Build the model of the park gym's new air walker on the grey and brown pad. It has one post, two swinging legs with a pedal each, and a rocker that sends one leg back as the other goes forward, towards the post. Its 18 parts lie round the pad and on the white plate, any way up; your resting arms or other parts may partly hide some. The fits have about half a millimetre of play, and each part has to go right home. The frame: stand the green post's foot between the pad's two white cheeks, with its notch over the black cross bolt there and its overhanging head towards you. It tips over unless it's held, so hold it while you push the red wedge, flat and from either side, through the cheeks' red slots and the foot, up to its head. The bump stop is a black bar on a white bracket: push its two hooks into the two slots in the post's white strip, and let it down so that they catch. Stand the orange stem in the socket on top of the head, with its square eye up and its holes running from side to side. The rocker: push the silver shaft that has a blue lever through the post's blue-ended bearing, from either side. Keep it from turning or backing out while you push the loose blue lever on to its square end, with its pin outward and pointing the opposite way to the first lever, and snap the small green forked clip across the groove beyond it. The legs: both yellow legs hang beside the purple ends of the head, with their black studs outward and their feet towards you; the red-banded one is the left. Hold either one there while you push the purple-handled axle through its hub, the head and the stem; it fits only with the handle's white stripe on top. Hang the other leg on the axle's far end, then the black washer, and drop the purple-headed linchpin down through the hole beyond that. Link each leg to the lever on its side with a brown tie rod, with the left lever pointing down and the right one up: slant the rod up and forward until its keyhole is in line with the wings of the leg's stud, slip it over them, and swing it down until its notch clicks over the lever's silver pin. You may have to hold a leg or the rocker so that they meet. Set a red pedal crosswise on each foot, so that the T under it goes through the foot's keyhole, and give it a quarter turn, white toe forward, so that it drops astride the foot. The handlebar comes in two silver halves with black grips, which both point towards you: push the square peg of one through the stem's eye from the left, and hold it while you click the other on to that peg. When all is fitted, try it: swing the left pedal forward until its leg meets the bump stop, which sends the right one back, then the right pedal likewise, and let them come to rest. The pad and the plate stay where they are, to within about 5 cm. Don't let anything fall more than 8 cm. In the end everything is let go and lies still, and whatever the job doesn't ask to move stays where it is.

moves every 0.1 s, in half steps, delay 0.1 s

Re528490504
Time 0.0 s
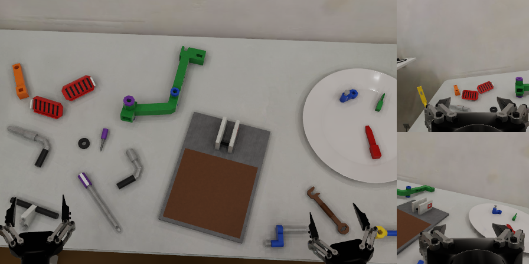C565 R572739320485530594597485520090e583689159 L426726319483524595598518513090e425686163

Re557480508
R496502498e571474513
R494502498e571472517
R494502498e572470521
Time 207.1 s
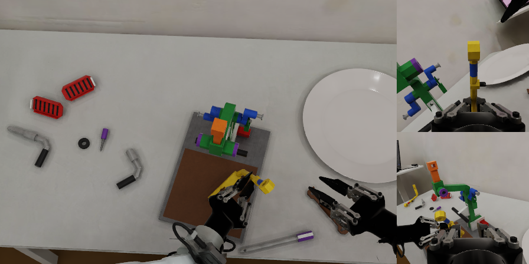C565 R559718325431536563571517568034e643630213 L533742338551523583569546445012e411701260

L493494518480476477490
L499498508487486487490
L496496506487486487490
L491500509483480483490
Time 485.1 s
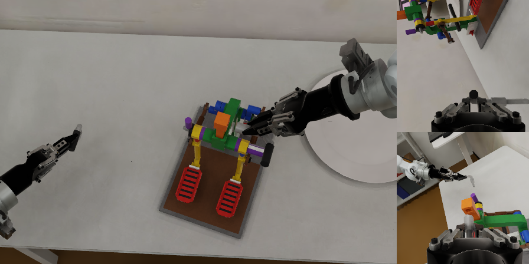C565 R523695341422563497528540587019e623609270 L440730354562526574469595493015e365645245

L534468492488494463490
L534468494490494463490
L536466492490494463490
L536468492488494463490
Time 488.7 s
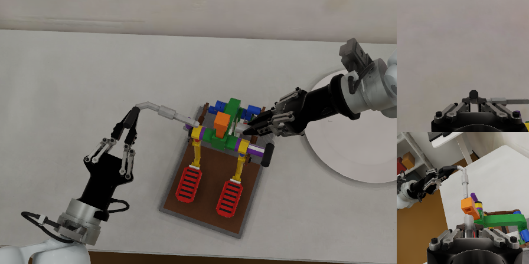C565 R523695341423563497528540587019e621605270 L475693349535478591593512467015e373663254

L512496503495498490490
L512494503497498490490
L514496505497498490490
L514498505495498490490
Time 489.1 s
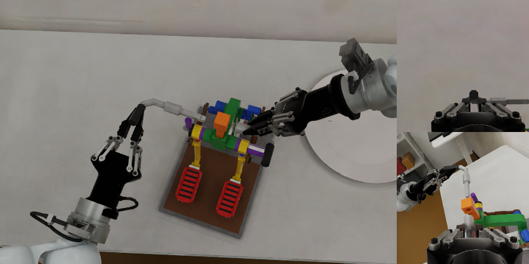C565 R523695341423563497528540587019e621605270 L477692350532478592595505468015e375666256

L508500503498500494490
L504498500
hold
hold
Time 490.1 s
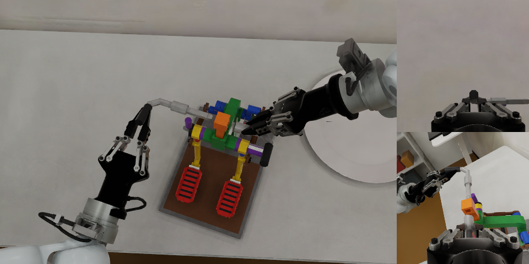C565 R523695341423564497528537588019e621605270 L480692350531478592595501468015e377668258

R492498505508498499490
R492498503508498499490
R492500505508498499490
R492498503508496499490
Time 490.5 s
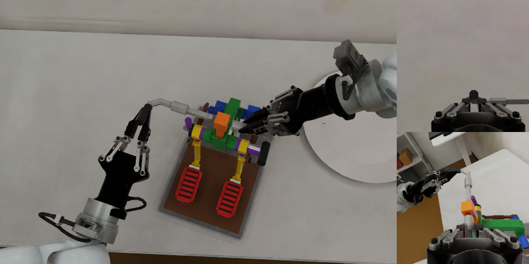C565 R521695342423564500527533591019e621605270 L480692350532478592595501468015e377668258

R494498502 Le501508492
Le501508492
hold
hold
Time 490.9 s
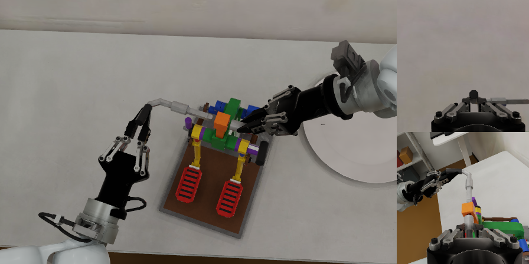C565 R521695342423564500526530592019e621605270 L480692350531478592595501468015e377669257

hold
hold
hold
hold
L506500498500500498490
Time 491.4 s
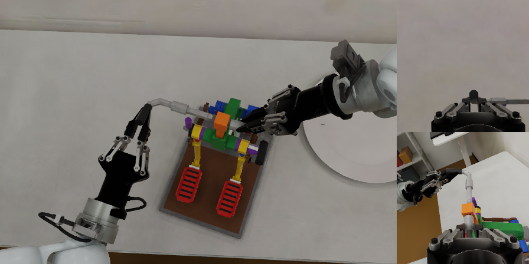C565 R520695342423564500526530592019e621604270 L480692350531478592595501468015e377669257

L512500495
L514500493
L514500495
L514500495
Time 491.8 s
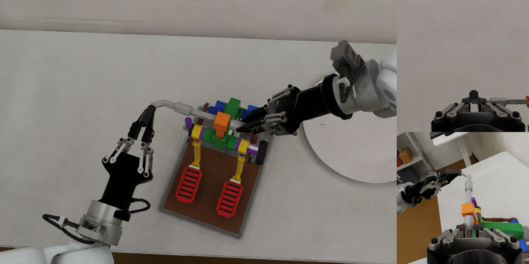C565 R520695342423564500526530592019e621604270 L482692349531477592595500468015e378670257

L514500495
L510500495
L506500498
hold
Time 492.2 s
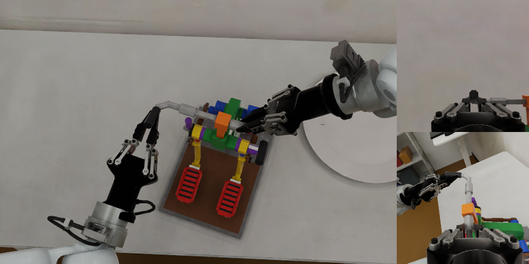C565 R520695342423564500526530592019e621604270 L484692348531478592595500468015e379671258

hold
R498500502 L506500498
R496500502 L510498497
L512498495
L512498495
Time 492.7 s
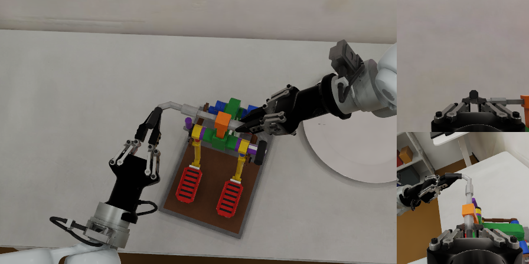C565 R520695342424564500525530592019e620604271 L485692348531478592595500468015e380672258

L514500495
L514500495
L514500495
L512500495
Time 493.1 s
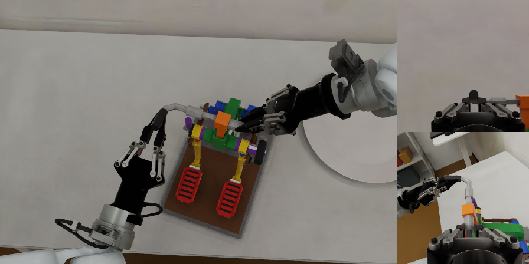C565 R520695343423564500525530592019e620604271 L487692347531478592595500468015e381674259

L512500495
L512498495
L510498497
L508498497
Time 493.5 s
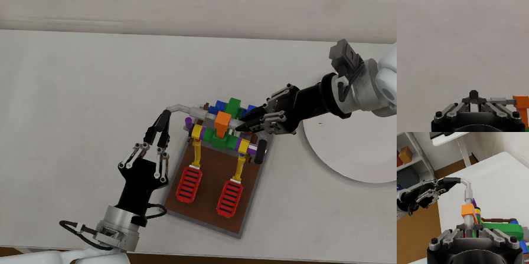C565 R520695343424564501526530592019e620604271 L489692347531478593595501469015e382675260

L508498497
L508498497
L506498498
L506498498
L506498498
L506498498
L506498498
L506498498
L506498498
L506498498
L506498498
R498500498498502500490 L506498498
R498502498494502500490 L506498498
R498502498490502501490 L506498498
R498502498488500501490 L506498498
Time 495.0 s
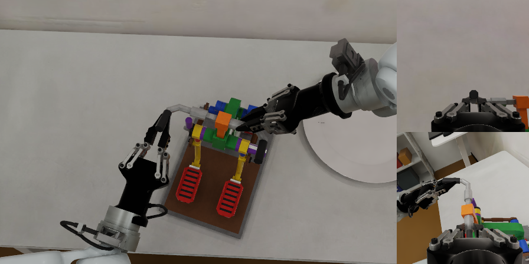C565 R520695343423564500527532591019e620605271 L489692347531478593595500469015e382675260

R498502498490500501490 L508498497
R500502502492502501490 L502500500
L504500500
L504500500498498500490
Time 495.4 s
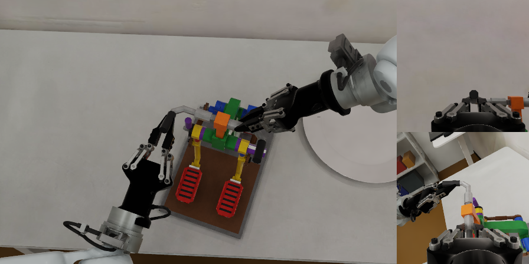C565 R519695343423563496527538588019e618605273 L491692346532478592595500468015e383676260

hold
hold
hold
L496498502
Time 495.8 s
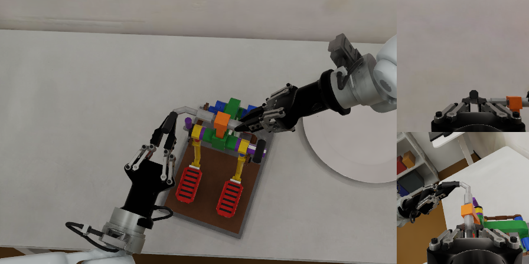C565 R519695343423563496527539588019e618605273 L492692346531478592595500468015e384676260

L496498502
L496498502
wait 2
R498500502500500498490 L504500500
R496500502500500496490 L510500497500498498490
R496500502 L508500497
L512500495
L514500495
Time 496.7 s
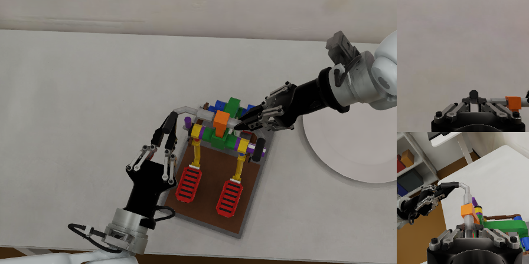C565 R519695343424565496528539588019e618604274 L492692346530479593595499470015e385677261

L512500495
L508500495
L508500495
L508500495
L508500497
L508500497
L508500497
L506500496
L506500496
L506500498
L506500498
L506500498
L506500498
R498502498500500500523 L504500498
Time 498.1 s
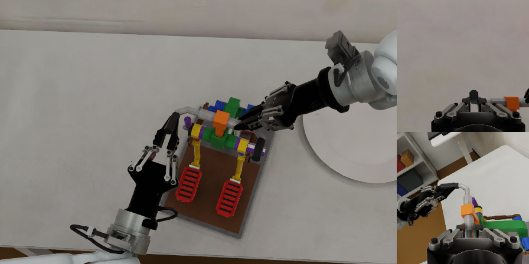C565 R519695343424565496528538588019e618604274 L493692346529478593595499470015e385678261

R498502498500500500523 L502500500500500498490
R498500498500500500520 L498500500500498498523
R500498500500500500506 L492502503500498500523
L490504505498498500519
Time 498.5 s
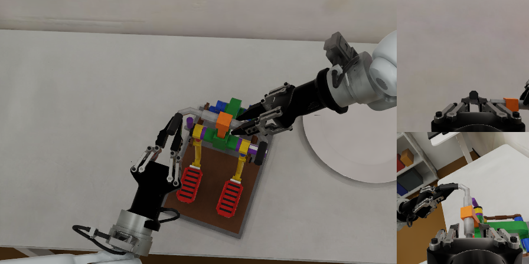C565 R519696343424565496528538588040e617604274 L495691345530477593595498468025e386679261

L488506505498496502505
L488506505
L492504505
L494504502
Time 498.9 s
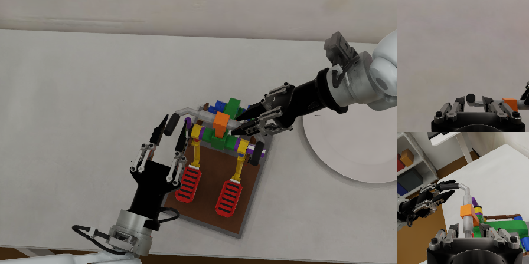C565 R519695343424565496528538588041e617604274 L494691345530478593595498469036e386679261

L494504502
L496502502
hold
hold
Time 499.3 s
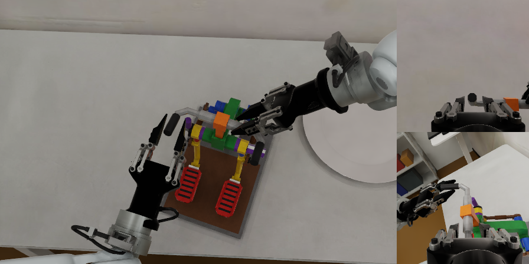C565 R519695343424565496528538588041e618604274 L493691345529478593595499470036e385678261

R516486501
R530474502
R546462505498504502500 L495510486
R554458504498508502500 L492520472
R566472494492520503500 L491532456
